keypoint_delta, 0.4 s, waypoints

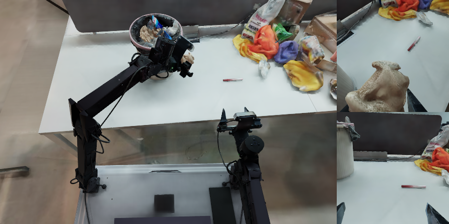R 271 693 395, -7 0 100, 100 0 7, 88. L 67 593 566, 60 54 59, 70 0 -71, 45. Camera 867, 0 87 49, 100 0 0

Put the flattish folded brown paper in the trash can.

R500500500 L440449551470473564460473530
